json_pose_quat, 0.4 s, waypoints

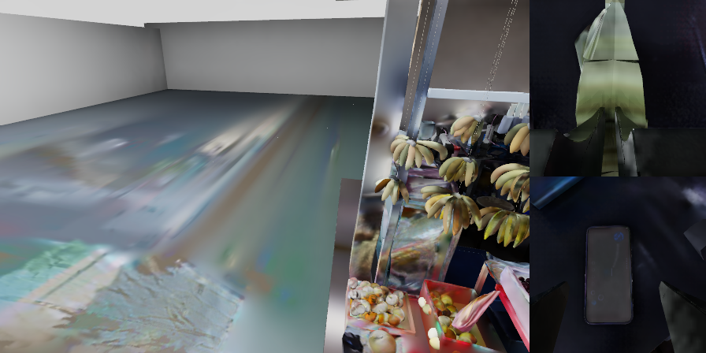R 140 -582 358, 34 -81 -48, -93 -37 -4, 86. L 504 -20 91, 41 -20 -89, -40 -92 2, 9. Camera -2254 2560 1298, 89 -19 -41, -21 -98 0
{"right": {"position": [0.140, -0.582, 0.358], "rotation": [0.273, 0.706, -0.489, 0.432], "gripper": 0.086}, "left": {"position": [0.504, -0.020, 0.091], "rotation": [0.056, 0.951, -0.198, 0.229], "gripper": 0.009}}

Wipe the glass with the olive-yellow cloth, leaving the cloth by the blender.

{"right": {"rotation": [0.274, 0.706, -0.489, 0.433], "gripper": 0.087}, "left": {"position": [0.517, -0.040, 0.059], "rotation": [0.053, 0.948, -0.203, 0.241], "gripper": 0.000}}
